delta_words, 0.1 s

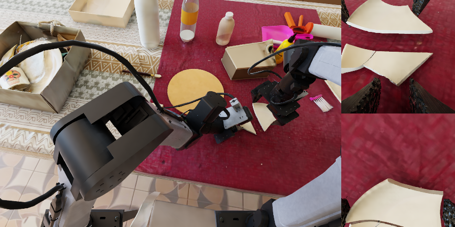R 319 518 274, 2 100 1, 49 0 -87, 91. L 225 534 233, 86 47 20, 24 -1 -97, 30. Camera 551, 1 89 46, 100 -1 0

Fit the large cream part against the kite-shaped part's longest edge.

R left 6 down 15 near 4 ccw 1 close 3 L right 7 down 6 away 2 tipaway 0 open 1
